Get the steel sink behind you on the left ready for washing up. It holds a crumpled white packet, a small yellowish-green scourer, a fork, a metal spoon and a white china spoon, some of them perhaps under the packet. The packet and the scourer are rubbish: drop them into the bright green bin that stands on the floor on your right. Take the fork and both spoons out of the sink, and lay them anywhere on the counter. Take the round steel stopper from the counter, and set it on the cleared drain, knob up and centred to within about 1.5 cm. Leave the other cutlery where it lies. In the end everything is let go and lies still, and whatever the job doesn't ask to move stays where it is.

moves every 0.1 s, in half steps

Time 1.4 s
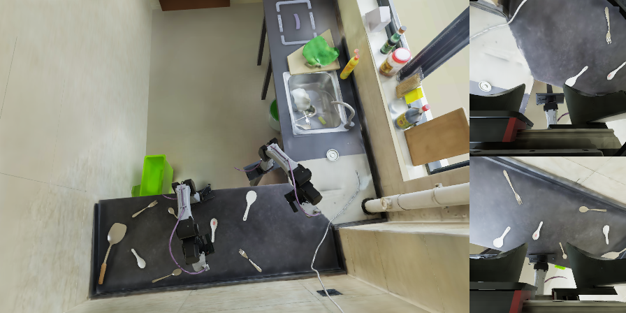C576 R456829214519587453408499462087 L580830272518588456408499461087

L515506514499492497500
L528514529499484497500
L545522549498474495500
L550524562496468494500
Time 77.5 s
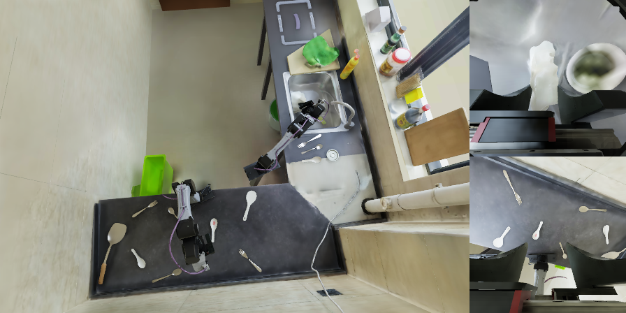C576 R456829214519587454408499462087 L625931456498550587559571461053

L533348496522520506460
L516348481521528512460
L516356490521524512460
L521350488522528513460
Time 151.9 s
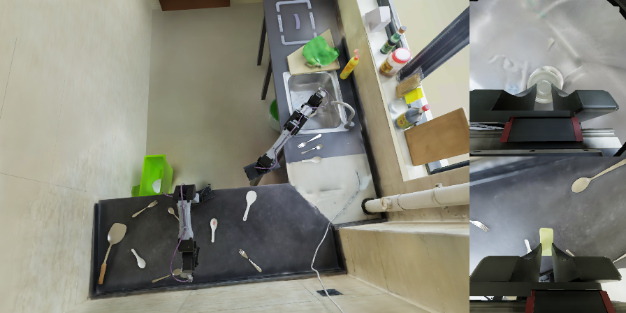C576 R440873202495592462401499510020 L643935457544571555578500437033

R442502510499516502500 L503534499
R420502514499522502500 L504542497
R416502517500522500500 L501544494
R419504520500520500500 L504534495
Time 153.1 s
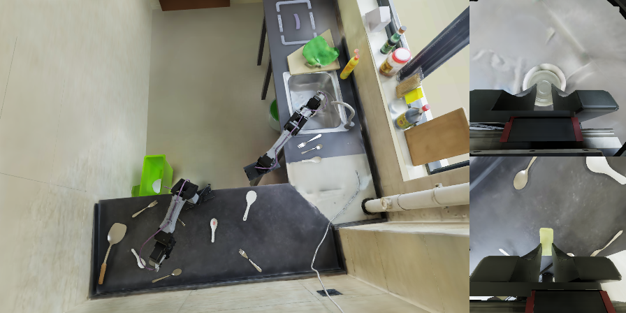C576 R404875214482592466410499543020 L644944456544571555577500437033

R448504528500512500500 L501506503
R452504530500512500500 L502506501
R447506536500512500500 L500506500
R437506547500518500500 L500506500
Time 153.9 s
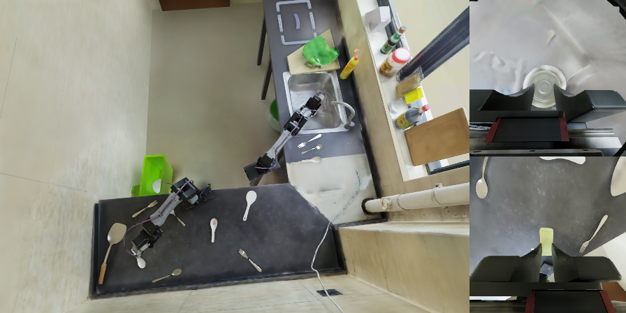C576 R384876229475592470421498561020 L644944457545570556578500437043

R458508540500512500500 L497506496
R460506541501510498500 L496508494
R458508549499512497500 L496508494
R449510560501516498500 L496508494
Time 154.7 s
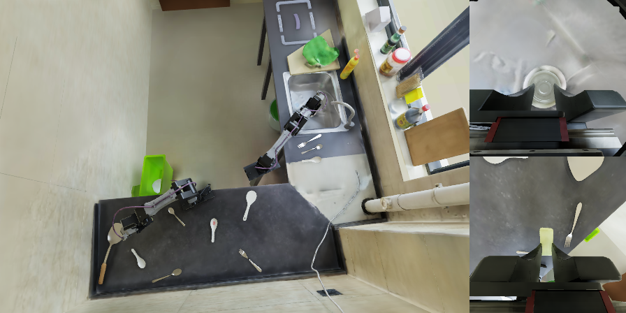C576 R368877247467591475435498576020 L644944457545570556578500437043

R469524549503510495500 L497492496
R470528548501510494500 L497482496
R469532554501512494500 L497472496
R465538567502516492500 L497464496
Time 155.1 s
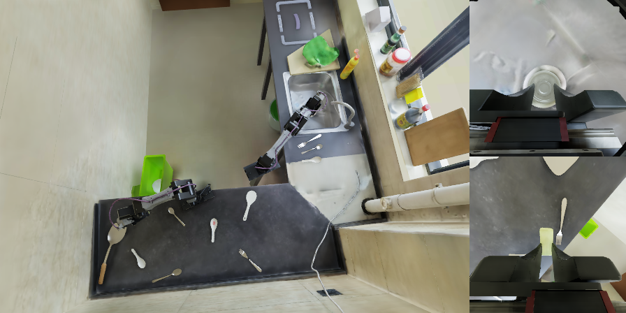C576 R362879258464591478443497582020 L644944456545570556578500437043

R476534549502510492500 L499462497
R479538548502508492500 L497444496
R477546551500510491500 L497426496498500499500
R473554565500514491500 L497408496
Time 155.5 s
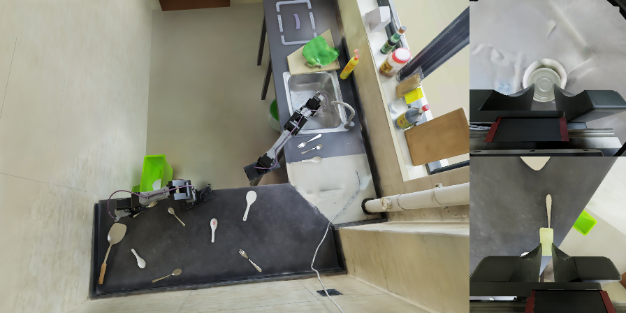C576 R356883268463591482451497587020 L641944453542574552578501437043

R483548548500510491500 L505404507505500494500
R487552545500508491500 L503386504506498492500
R484558546500510491500 L492376494504498491500
R481568557500512491500 L485368486502498492500
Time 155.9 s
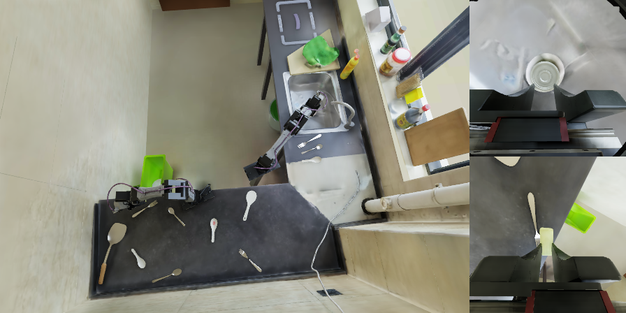C576 R352889278462591485458497591020 L639937450541576551578500437043

R491560542499510488500 L492382494503498490500
R491560540498508490500 L486386491503498490500
R489566541499508493500 L476394481500496491500
R487578549498512490500 L466394470497496492500
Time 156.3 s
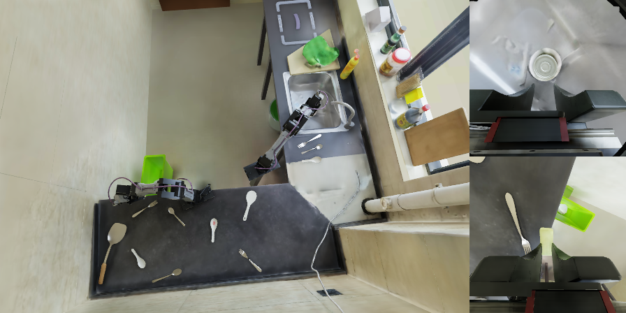C576 R348897286461591488464496593020 L635927445540577550579499438043

R498568537499508488500 L479400483500498491500
R497570534499508488500 L482398482503498490500
R493572537498508490500 L478400476504500493500
R491584545498510490500 L468398465501498494500
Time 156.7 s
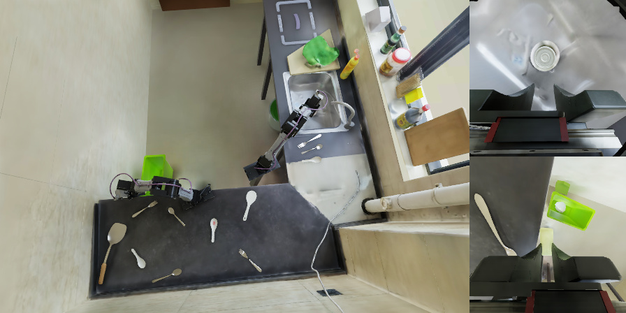C576 R346906294461592491470497595020 L630919439539579548579498439043

R499572533496508489500 L479406479504498493500
R499572529496508489500 L484408483505500494500
R497578530498508490500 L483416480506500496500
R493590537498510490500 L476418473
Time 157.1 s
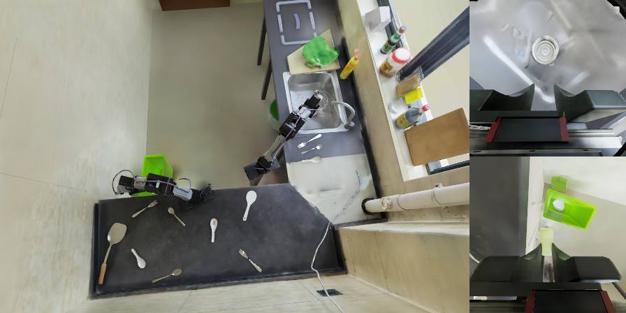C576 R344916301462592493476497597020 L626911434538579547579498439043

R498574528498506490500 L483424485508500497500
R495570529497506492500 L488426488509500495500
R484572532498508495500 L490434488508500497500
R479582539498510495500 L486438482507500499500
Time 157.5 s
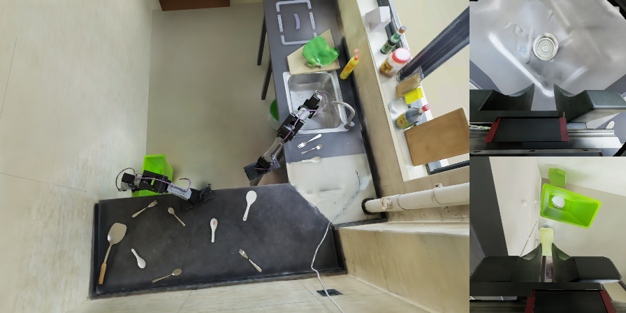C576 R344928306465594494480499598020 L624906431538579547579498439043

R480566528500506496500 L492440489510500498500
R477564529499506497500 L495444496510500498500
R471568532501506498500 L497452501508500497500
R470582539501510498500 L498458504508500497500
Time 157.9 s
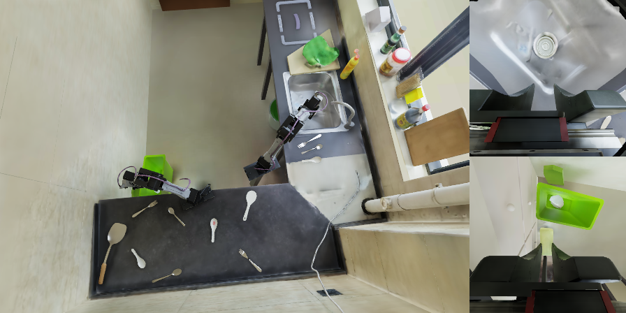C576 R341938311466594496484499599020 L623904429538579548579499439043

R481568529500508496500 L498458504506500496500
R484570528500508496500 L498458504506500496500
R476574531501508498500 L498458504506500496500
R475588537501510498500 L502460505506500496500
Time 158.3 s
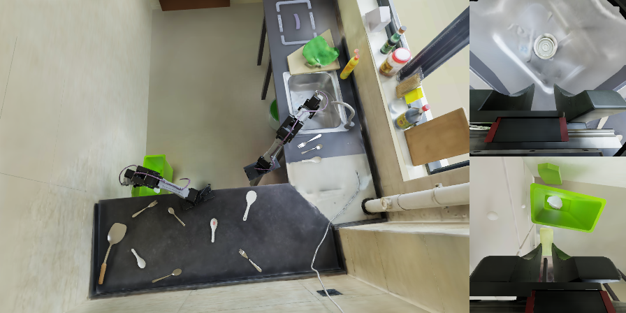C576 R339948316466594497488499599020 L623901429538578549579499439043

R487574527501508494500 L500476504
R488574525501508494500 L499492502
R479578530502508496500
R477592533502510496500
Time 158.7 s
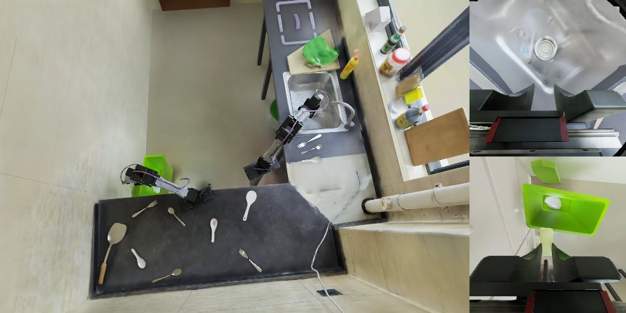C576 R336959320467594498490499600020 L623899429539578550579500439043

R491578527500510496500
R493578523501510494500
R483580525500510496500
R480594528502510496500
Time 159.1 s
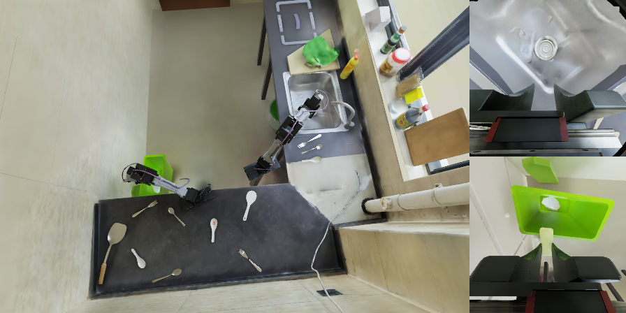C576 R333970324467594499493499600020 L623899429539578550579500439043

R495580520501510494500
R501578516499510493500
R494570517500510496500
R492570516500510496500
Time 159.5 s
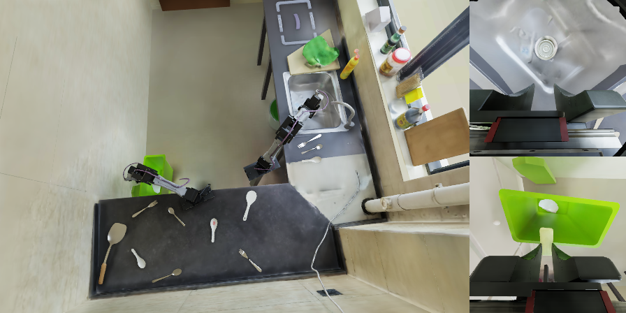C576 R330980327467594500495498600020 L623899429539578550579500439043

R504568511499510493500
R509554504497510492500
R509548504497508492500
R506544505499508493500
